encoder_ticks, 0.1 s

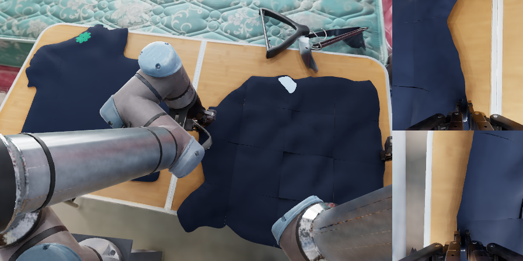R joints 37 -84 133 -129 -81 -48, 353 -451 53, 2 24 -97, 7 97 24, 9. L joints 51 -77 133 -153 -101 -35, 401 57 50, -1 -23 -97, 8 97 -23, 9. Camera 77 -2 782, 39 8 -92, 10 -99 -5
2473,1098,3564,583,1126,1498,9,2623,1171,3558,306,900,1652,9

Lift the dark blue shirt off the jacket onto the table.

2445,1137,3550,597,1152,1470,0,2652,1201,3581,233,848,1681,0
